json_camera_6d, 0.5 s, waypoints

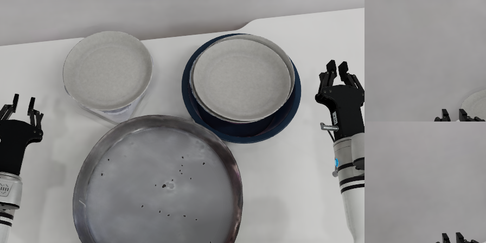R 269 -92 786, -2 -91 42, 98 8 20, 15. L -288 -33 825, 8 -91 40, 94 20 27, 21. Camera 939, 0 -33 -95
{"right": {"position": [0.269, -0.092, 0.786], "rotation": [0.215, -0.416, -0.884, 0.977, 0.076, 0.202], "gripper": 0.015}, "left": {"position": [-0.288, -0.033, 0.825], "rotation": [0.332, -0.355, -0.874, 0.940, 0.203, 0.274], "gripper": 0.021}}

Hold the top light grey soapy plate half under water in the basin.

{"right": {"position": [0.230, -0.058, 0.746], "rotation": [0.628, -0.501, -0.595, 0.775, 0.475, 0.418], "gripper": 0.015}, "left": {"position": [-0.282, -0.036, 0.809], "rotation": [0.693, -0.189, -0.696, 0.652, 0.578, 0.491], "gripper": 0.019}}
